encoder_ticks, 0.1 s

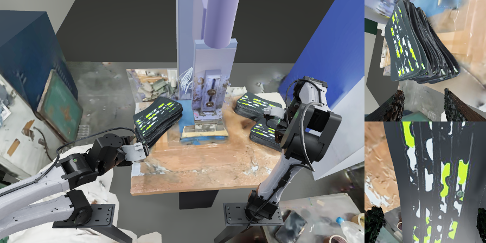R joints -27 109 89 -76 0 -88, 292 -459 93, -10 6 -99, 86 -49 -12, 93. L joints -51 48 29 -18 -20 45, 221 128 147, 74 -38 -56, -66 -23 -71, 41. Camera -176 -43 853, 57 -1 -82, -1 -100 0
1737,3286,3055,1179,2047,1048,93,1465,2590,2378,1844,1820,2560,41

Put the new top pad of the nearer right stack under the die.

1737,3286,3055,1179,2047,1048,94,1407,2589,2398,1772,1728,2333,45
